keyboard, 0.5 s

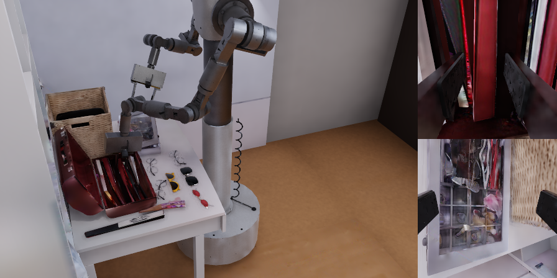R -350 1097 1959, -28 85 -45, -89 -41 -20, 94. L -413 1247 1602, -18 98 -7, -91 -19 -37, 35. Base. Camera 1303, 0 56 83, 100 0 0

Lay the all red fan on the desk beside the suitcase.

L> a2 f5 w5 j1 x1
